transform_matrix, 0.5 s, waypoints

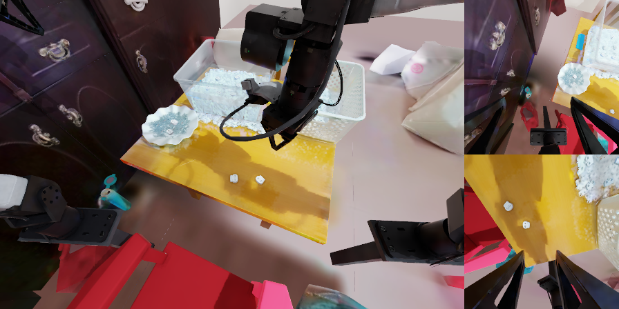R 169 -86 139, 0 4 -100, 76 -65 -3, 47. L 280 445 318, 50 2 -87, 0 -100 -2, 98. Camera -83 0 424, 59 6 -81, 5 -100 -3
right matrix: 0.652 0.758 0.004 0.169 0.757 -0.652 0.045 -0.086 0.037 -0.026 -0.999 0.139; gripper: 0.047
left matrix: 0.867 0.004 0.499 0.280 -0.004 -1.000 0.016 0.445 0.499 -0.016 -0.866 0.318; gripper: 0.098

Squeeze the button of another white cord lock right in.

right matrix: 0.740 0.673 -0.016 0.137 0.673 -0.740 -0.003 -0.054 -0.014 -0.008 -1.000 0.062; gripper: 0.048
left matrix: 0.867 0.005 0.499 0.280 -0.004 -1.000 0.017 0.445 0.499 -0.016 -0.866 0.318
